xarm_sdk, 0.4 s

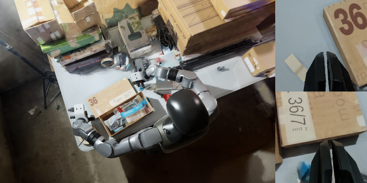R 317 79 51, 8 67 -74, 100 -7 5, 3. L 270 392 54, 58 -16 -80, -27 -96 0, 2. Camera 4 187 1072, 25 -10 -96, -39 -92 0
right.set_servo_cartesian([317.0, 79.1, 51.2, 176.2, -42.2, 88.8])
right.set_gripper_position(31)
left.set_servo_cartesian([269.5, 392.0, 54.0, -179.8, -36.8, -15.5])
left.set_gripper_position(24)

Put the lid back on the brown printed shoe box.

right.set_servo_cartesian([318.9, 75.2, 22.3, 176.2, -42.3, 86.9])
right.set_gripper_position(21)
left.set_servo_cartesian([279.4, 384.8, 24.7, -182.7, -37.1, -12.1])
left.set_gripper_position(22)
